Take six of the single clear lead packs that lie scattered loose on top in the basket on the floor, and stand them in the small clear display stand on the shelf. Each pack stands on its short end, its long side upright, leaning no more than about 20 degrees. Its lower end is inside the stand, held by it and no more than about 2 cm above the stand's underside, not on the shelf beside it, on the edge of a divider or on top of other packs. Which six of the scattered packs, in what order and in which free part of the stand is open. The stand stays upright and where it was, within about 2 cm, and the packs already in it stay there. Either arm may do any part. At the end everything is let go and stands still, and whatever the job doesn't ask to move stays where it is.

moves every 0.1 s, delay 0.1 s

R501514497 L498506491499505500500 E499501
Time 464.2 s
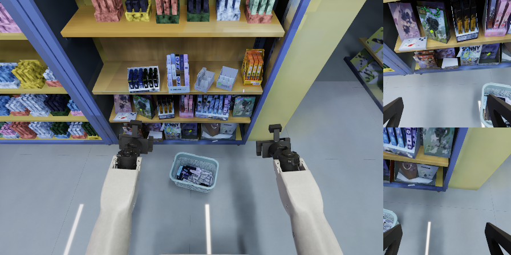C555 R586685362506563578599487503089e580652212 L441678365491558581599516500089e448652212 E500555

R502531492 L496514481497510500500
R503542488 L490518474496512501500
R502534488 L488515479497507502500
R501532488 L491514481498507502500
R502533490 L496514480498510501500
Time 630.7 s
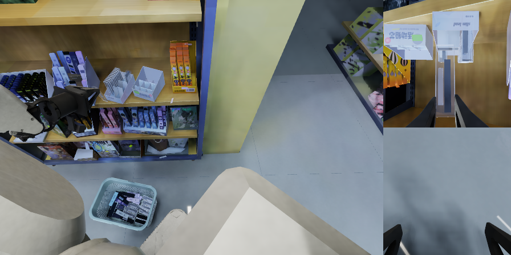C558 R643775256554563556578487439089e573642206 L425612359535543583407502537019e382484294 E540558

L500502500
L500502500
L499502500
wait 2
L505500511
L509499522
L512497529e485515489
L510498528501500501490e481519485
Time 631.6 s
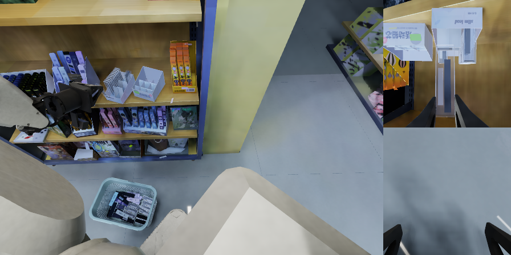C558 R643775255554563556578487439089e573642206 L427612363534544583407502537019e382485295 E540558

L512497531e481521488
L513495533
L508496520
L503500515
L503502516e490515496
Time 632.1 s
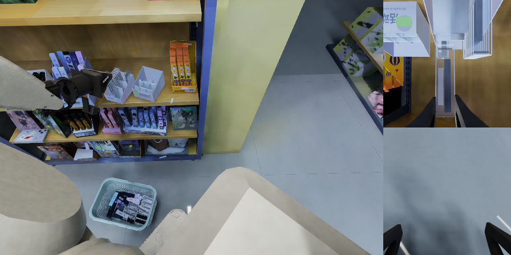C558 R643775256554563556578487439089e573642206 L432611375534543583407501537019e376492292 E540558

L505501519e489517497
L506498514
L503504506
L501508502
L502509502
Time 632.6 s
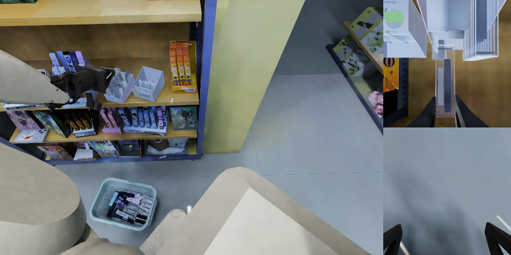C558 R643775256554563556578487439089e573642206 L433612380534543583407501537019e373497292 E540558

L502509501e494513501
L501509501e494513500
L501507503
L503505504
L501504502
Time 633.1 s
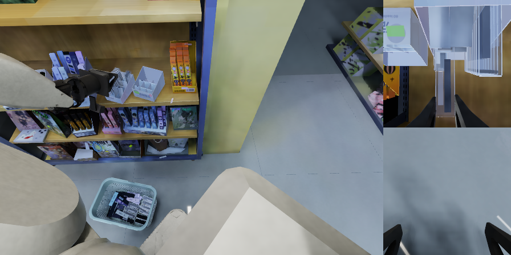C558 R643775256554563556578487439089e573642206 L434616380534544583407501537019e372501293 E540558

L500502501
hold
hold
L501501501
L502503500
L503506499
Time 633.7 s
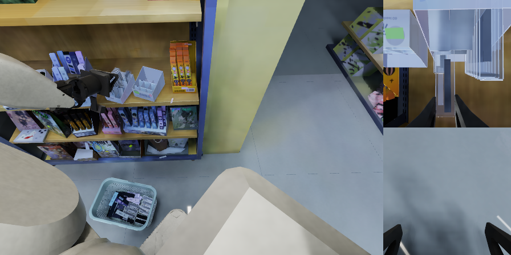C558 R643775256554563556578487439089e573642206 L434616381534544583407501537019e372502294 E540558

L504508499
L502508498
L501508498e495510498
L500505499e495509497
L501502502
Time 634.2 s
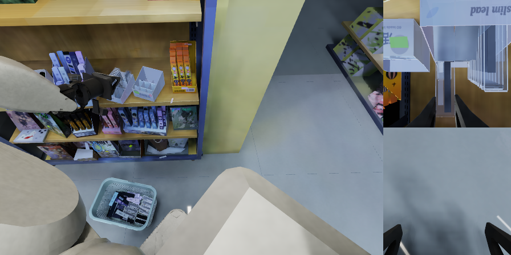C558 R643775256554563556578487439089e573642206 L435619380534544583407501537019e371504295 E540558

L503499503
L501501500
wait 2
L502501499
L503502498501501499490
L503503499
L502505499
